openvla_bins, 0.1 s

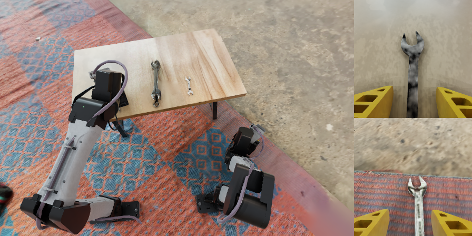R 339 81 882, 58 -31 75, 71 64 -29, 40. L -238 -83 695, -25 -29 92, 94 -31 16, 40. Camera 876, -2 -46 -89

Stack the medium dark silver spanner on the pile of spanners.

128 128 128 128 128 128 107 128 128 128 128 128 128 0
